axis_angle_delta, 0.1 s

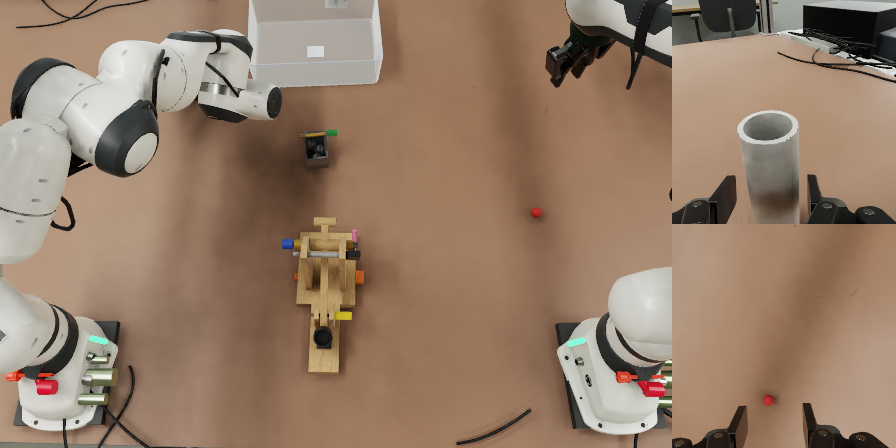R 446 -431 332, 0 -1 -100, 44 -90 1, 44. L 670 416 44, 45 80 -39, 87 -49 0, 54. Camera -239 -15 1154, 42 1 -91, 0 -100 -1

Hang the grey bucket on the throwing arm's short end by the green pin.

right position: 0.0 0.0 0.0; gripper: 4.4
left position: 0.1 0.1 0.4; rotation: 0.75 -0.49 -0.45 0.4; gripper: 5.3
